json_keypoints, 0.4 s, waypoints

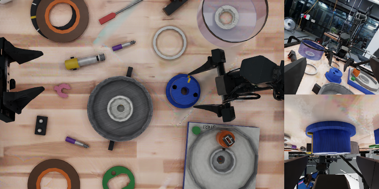R 18 -136 57, -15 86 -48, -99 -17 2, 80. L 51 221 215, 22 -97 8, -90 -17 41, 80. Camera 4 6 856, 0 0 -100, 1 -100 0
{"right": {"points": [36.1, -239.3, 114.4, 66.8, -127.4, 55.9, -31.6, -143.9, 57.9]}, "left": {"points": [24.3, 337.9, 204.6, 6.1, 212.9, 235.2, 95.5, 229.7, 194.1]}}

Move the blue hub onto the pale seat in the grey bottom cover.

{"right": {"points": [36.5, -234.8, 111.5, 66.4, -122.5, 53.3, -31.9, -139.9, 55.0]}}
